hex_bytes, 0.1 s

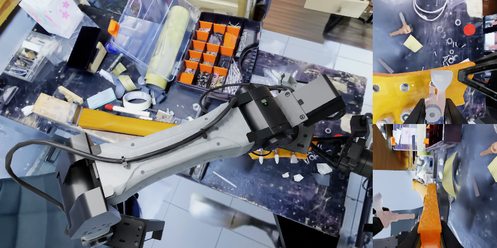R 232 602 169, -83 25 51, 28 96 -2, 15. L 167 552 177, 41 89 20, 86 -30 -41, 18. Camera 721, -9 93 35, 100 10 0

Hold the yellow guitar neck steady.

800800800800800800F127ED80781D805806805F0A
